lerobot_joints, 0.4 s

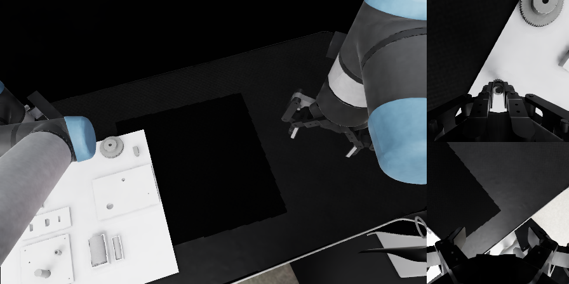R joints -204 -117 117 -89 -90 17, 323 -247 301, -3 0 -100, -66 -76 1, 85. L joints -191 -66 107 -131 -90 51, 586 279 58, 0 0 -100, -88 -48 0, 14. Camera 159 -1 775, 42 -14 -90, -32 -95 0
{"right_j1.pos": -203.8, "right_j2.pos": -116.6, "right_j3.pos": 116.8, "right_j4.pos": -88.7, "right_j5.pos": -90.3, "right_j6.pos": 17.3, "right_grip.pos": 100, "left_j1.pos": -190.6, "left_j2.pos": -65.7, "left_j3.pos": 106.7, "left_j4.pos": -131.0, "left_j5.pos": -90.0, "left_j6.pos": 50.9, "left_grip.pos": 16}

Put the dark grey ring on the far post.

{"right_j1.pos": -203.8, "right_j2.pos": -116.6, "right_j3.pos": 116.8, "right_j4.pos": -88.7, "right_j5.pos": -90.3, "right_j6.pos": 17.3, "right_grip.pos": 100, "left_j1.pos": -190.6, "left_j2.pos": -65.3, "left_j3.pos": 107.0, "left_j4.pos": -131.5, "left_j5.pos": -90.0, "left_j6.pos": 50.9, "left_grip.pos": 0}
